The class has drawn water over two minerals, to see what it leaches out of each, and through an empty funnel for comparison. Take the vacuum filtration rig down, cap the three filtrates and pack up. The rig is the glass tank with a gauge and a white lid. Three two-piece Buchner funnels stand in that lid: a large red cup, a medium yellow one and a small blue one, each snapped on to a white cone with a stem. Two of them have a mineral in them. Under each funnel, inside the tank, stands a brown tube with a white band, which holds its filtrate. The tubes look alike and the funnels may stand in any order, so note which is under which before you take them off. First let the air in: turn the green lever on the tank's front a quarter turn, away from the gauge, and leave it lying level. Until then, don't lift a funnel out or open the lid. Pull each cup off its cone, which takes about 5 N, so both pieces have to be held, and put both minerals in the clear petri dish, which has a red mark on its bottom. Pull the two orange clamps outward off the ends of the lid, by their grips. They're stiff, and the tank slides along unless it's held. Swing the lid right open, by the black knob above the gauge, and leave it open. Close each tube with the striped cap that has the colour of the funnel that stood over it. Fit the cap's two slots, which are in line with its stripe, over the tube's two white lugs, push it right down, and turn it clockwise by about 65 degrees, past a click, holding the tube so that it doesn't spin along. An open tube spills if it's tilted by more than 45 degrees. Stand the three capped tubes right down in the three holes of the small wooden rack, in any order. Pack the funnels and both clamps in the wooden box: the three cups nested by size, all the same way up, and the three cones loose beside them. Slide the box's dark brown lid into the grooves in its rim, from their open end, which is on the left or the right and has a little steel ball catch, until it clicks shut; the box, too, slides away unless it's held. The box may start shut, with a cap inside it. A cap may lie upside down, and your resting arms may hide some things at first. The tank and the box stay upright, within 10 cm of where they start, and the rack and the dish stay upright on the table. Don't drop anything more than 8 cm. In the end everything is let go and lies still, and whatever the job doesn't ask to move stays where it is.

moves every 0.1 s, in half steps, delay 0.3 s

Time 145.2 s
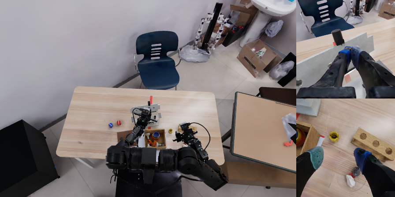C560 R555793358476570567594500534044e589742273 L507784395535524591593501464000e456765306

L498498506
hold
hold
hold
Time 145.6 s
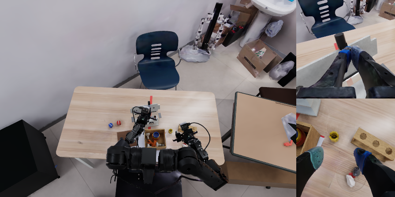C560 R555793358476570567594500534044e589742273 L506784398534524591593501464000e456765308

R498506502496504500500 L503500488
R498510504490508501500 L505500474
R496518508484516503500 L495504448496500500500
R495524512478522503500 L484512431490502505500
R493526512476524505500 L462516432484504509500
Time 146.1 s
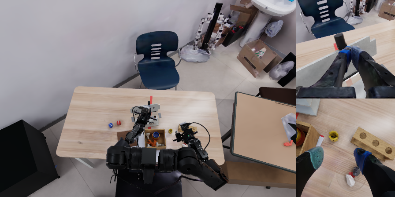C560 R555794358477571566594500533044e588743274 L507784397535524591593500464000e455765307

R493522514478522505500 L451516441481506511500
R495520510482518503500 L449514455482506509500
R495520510482518503500 L448512459482506509500
R495522510480520503500 L442514457481506511500
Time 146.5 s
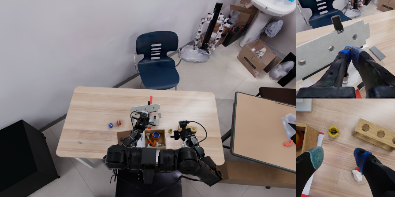C560 R555798359484580557598506519044e585749279 L502786385535532588593500463000e449764299

R495520512482518503500 L442516459479508511500
R495520512482518503500 L442516459478508509500
R497522510480520501500 L438514457479506511500
R495520510480520501500 L438516457479506511500
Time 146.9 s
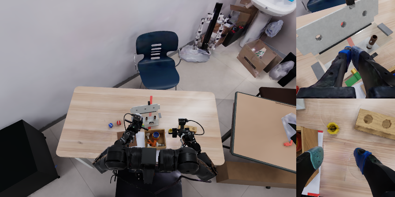C560 R554803360489587548599510505044e581754285 L491788377536546581591500459000e438759294

R495520510480520503500 L440516457479508511500
R493524512478522503500 L438518457479508511500
R495520510482518503500 L452514465484506509500
R493520512480520503500 L464510472486504507500
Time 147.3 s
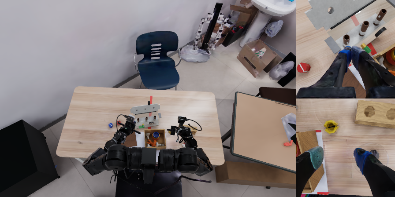C560 R553807362493593536599511490044e577757292 L479791370537560571589500455000e429751291

R493526512474526501500e461514548 L473508475488504505500
R487524521470528504500e453512561 L481506485494502504500e493490490
R481520523470528506500 L494504492e502500492
R486514529472528504500 L502502496
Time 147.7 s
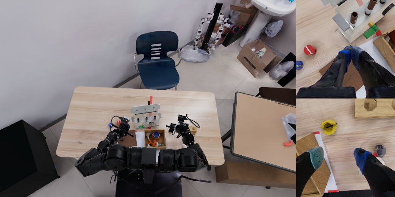C560 R552812363496597522596510474044e573759299 L470793364536569563588499452000e423743289

R485512525474526503500
R489508517482516503500
R493510512486512501500
R492512508488512501500
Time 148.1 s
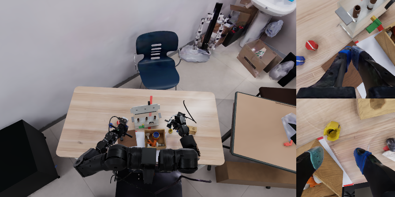C560 R549816367495600503589506454044e565760311 L468794363535571561587499452000e422741288

R490510509488510501500
R492508508490510501500
R495510510494508500500
R494512506496504500500
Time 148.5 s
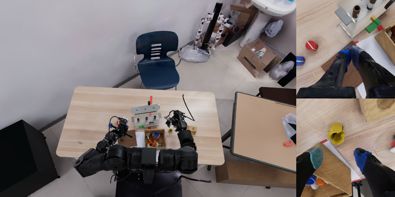C560 R548819369493600493584502446044e560758318 L469794363535571562587499451000e422742288

R496510504
R496502504
R496498504
R496498504e488502503
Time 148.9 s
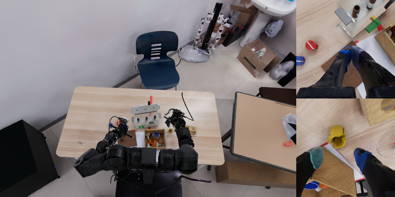C560 R548821369494599489582499443044e558756322 L469794363535571562587499451000e422742288

R496498504
R494498500
hold
hold
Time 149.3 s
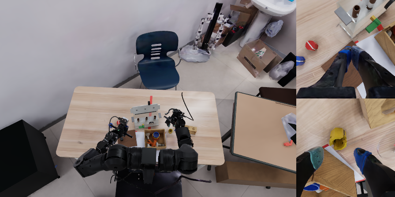C560 R548821371494599490582499443044e557756322 L469794363535571562587499451000e422742288

hold
hold
hold
hold
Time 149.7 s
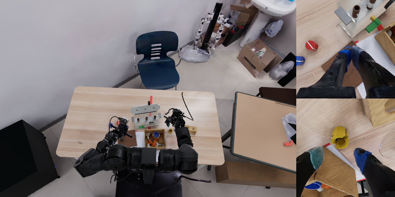C560 R547821370493599490582500443044e556756322 L469794363535571562587499451000e422742288

R498512496500506500500
R498524492498510500500
R497532490498508500500
R497528490498506500500
